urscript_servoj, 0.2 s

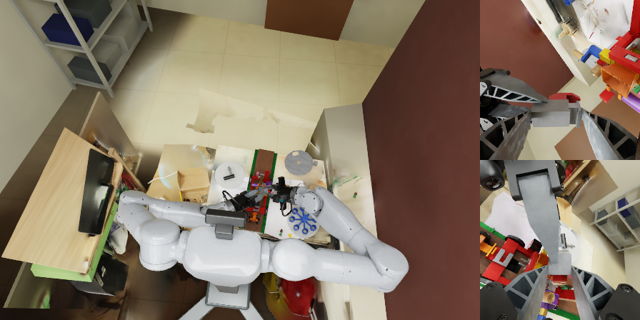R joints 9 2 -34 -128 11 -9 28, 325 -139 215, 35 70 -62, 76 18 62, 22. L joints 46 -47 10 -121 93 32 -19, 326 -111 205, 61 -78 -12, 48 49 -73, 52. Camera -155 -47 1355, 48 3 -88, 10 -99 2
servoj([0.1532, 0.0376, -0.5852, -2.2314, 0.1888, -0.1588, 0.4849]) # right
rq_move(188) # right
servoj([0.7979, -0.8220, 0.1812, -2.1083, 1.6233, 0.5511, -0.3286]) # left
rq_move(95) # left

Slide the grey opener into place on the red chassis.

servoj([0.1520, 0.0381, -0.5849, -2.2307, 0.1878, -0.1600, 0.4845]) # right
rq_move(255) # right
servoj([0.7974, -0.8219, 0.1817, -2.1086, 1.6225, 0.5471, -0.3277]) # left
rq_move(222) # left
